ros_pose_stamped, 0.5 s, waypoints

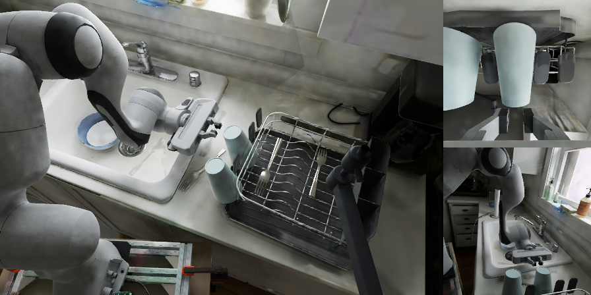R 372 -312 140, -35 -89 29, 93 -37 1, 18. Camera -113 -349 848, 51 2 -86, 4 -100 0
pose: {position: {x: 0.3721, y: -0.3120, z: 0.1403}, orientation: {x: 0.496, y: 0.332, z: -0.661, w: 0.454}}
gripper: {position: 0.0180}

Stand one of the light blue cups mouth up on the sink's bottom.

pose: {position: {x: 0.3716, y: -0.3160, z: 0.1379}, orientation: {x: 0.493, y: 0.335, z: -0.666, w: 0.449}}
gripper: {position: 0.0191}
